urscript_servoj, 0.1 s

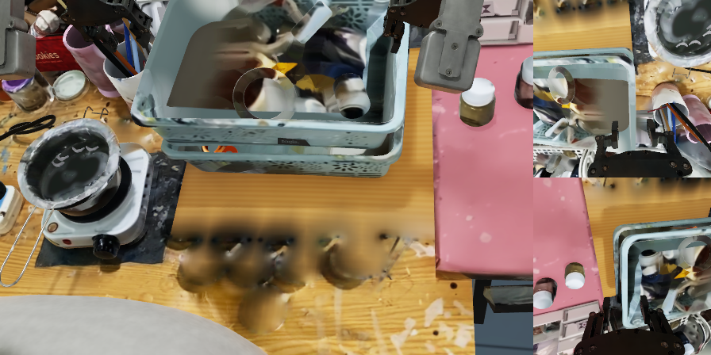R joints 105 47 -105 -84 -1 -52 62, 483 -160 185, 10 28 -96, -4 96 28, 40. L joints -118 35 119 -79 -5 -54 -61, 489 187 202, 10 -14 -98, 1 99 -14, 40. Camera 8 -195 688, 49 28 -82, 17 -96 -23
servoj([1.8384, 0.8193, -1.8345, -1.4660, -0.0224, -0.9117, 1.0827]) # right
rq_move(110) # right
servoj([-2.0511, 0.6104, 2.0767, -1.3801, -0.0815, -0.9341, -1.0708]) # left
rq_move(110) # left

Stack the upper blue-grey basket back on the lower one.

halt
